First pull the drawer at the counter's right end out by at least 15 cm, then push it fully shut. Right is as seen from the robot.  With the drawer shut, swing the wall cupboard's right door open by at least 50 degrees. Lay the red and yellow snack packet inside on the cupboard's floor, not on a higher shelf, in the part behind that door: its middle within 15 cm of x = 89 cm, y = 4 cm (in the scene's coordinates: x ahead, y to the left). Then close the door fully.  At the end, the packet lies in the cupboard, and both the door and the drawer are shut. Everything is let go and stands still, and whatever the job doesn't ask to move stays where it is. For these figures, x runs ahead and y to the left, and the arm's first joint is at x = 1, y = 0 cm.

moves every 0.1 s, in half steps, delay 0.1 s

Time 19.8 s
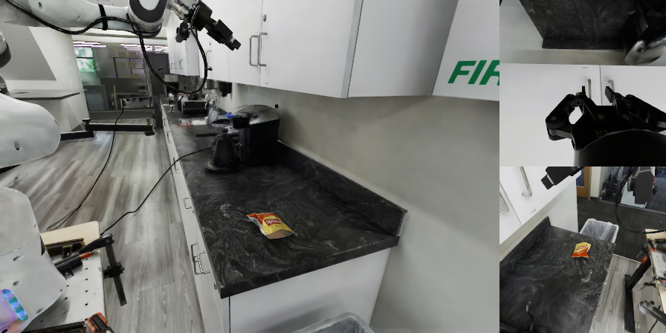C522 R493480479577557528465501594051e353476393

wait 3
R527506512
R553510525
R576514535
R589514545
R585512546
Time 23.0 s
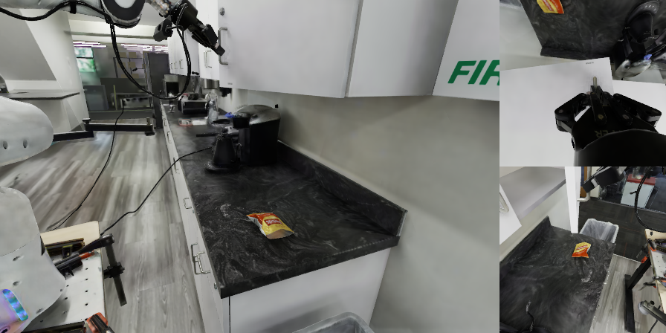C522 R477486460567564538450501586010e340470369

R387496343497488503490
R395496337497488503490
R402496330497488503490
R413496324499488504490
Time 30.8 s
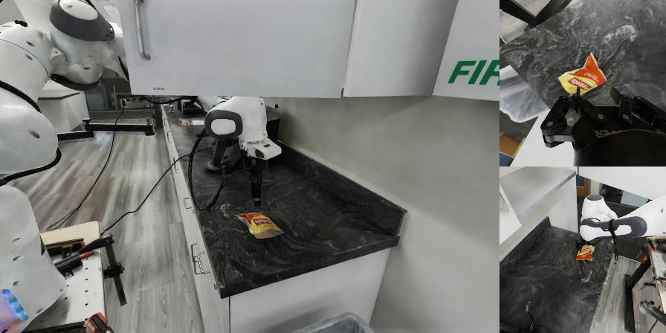C522 R514602429510599505506494600073e398489412

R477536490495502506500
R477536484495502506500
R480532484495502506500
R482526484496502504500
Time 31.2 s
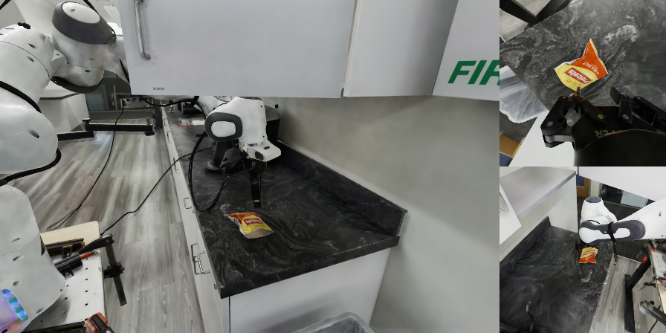C522 R512605430510599504506495600073e398491413

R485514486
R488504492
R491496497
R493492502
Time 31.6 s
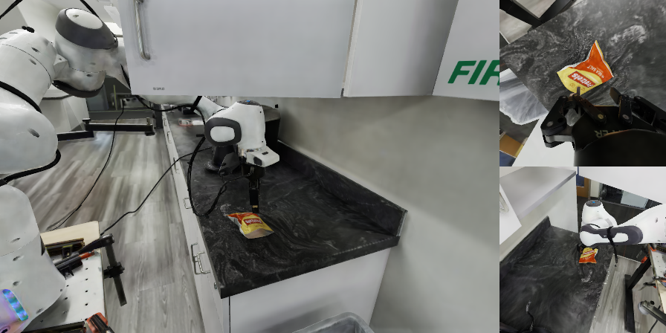C522 R511608428509600502507497600073e398493414

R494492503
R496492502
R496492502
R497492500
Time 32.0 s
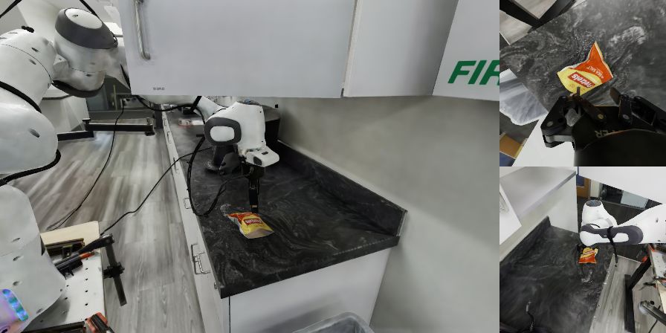C522 R511607428508600502506497600073e398493414

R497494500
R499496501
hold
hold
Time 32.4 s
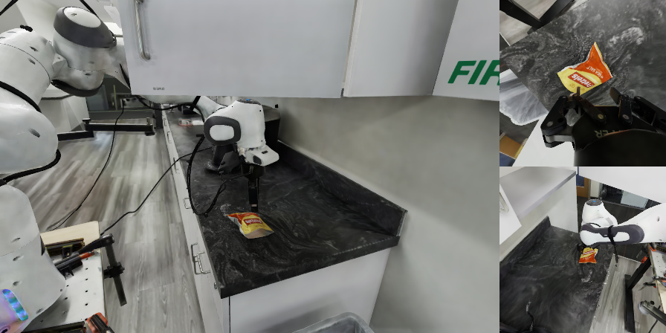C522 R511607428508600503507496600073e398492414

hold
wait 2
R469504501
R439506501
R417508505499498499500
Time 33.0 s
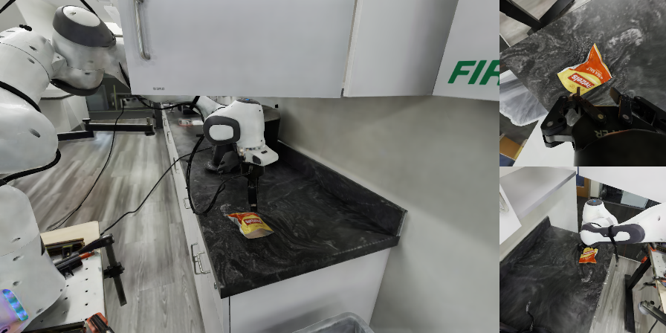C522 R508607428507600503507497600073e395491413

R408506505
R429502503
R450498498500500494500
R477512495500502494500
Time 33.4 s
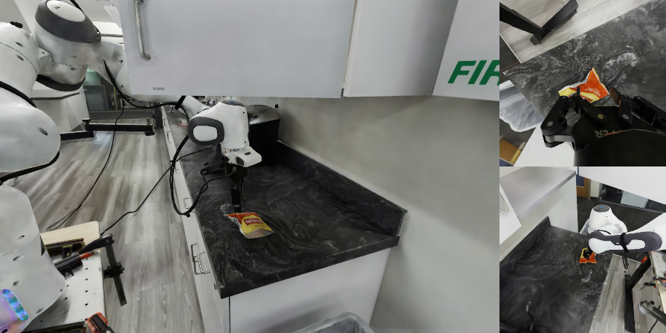C522 R494609429505600502504497600073e387489413

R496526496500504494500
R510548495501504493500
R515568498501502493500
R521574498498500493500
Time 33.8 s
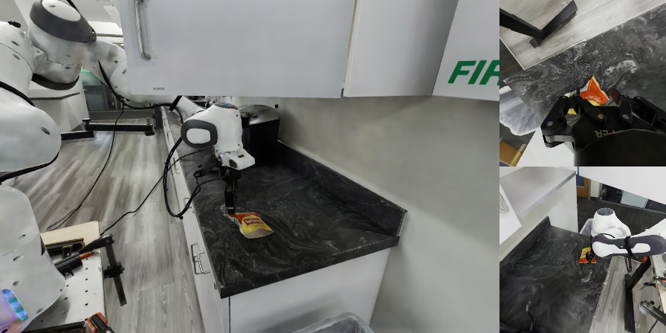C522 R491613430505600504506496600073e386489413

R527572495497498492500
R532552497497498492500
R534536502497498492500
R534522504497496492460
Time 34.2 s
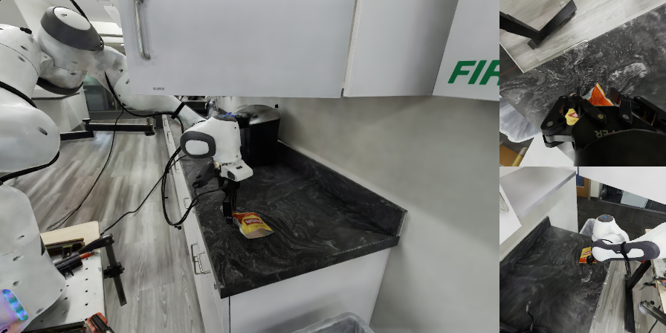C522 R491620428505600503507496600073e388492414

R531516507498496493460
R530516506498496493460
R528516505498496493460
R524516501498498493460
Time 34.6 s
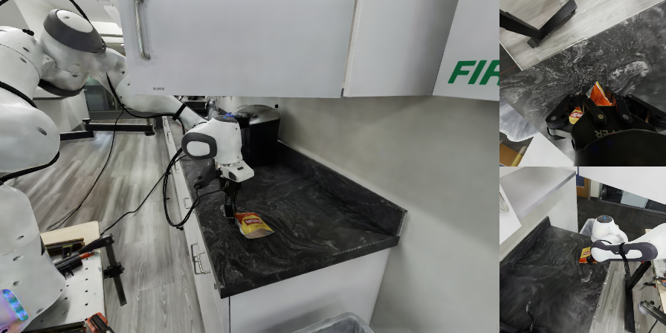C522 R492620429506600503506496600041e388494415

R517512499498498496460
R508508500498500496467
R503502503500500497477
R493476505500500500486
